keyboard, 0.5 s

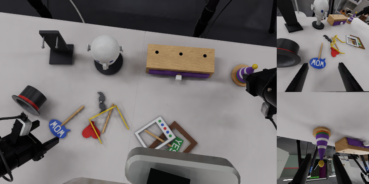R 363 826 264, -14 80 59, -97 0 -23, 53. L -281 847 85, 60 59 54, 77 -26 -58, 78. Camera 934, 0 97 24, 100 0 0

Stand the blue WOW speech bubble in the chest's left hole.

R> r2 s2 L> a12 f37 s3 i10 e9 j9 z10
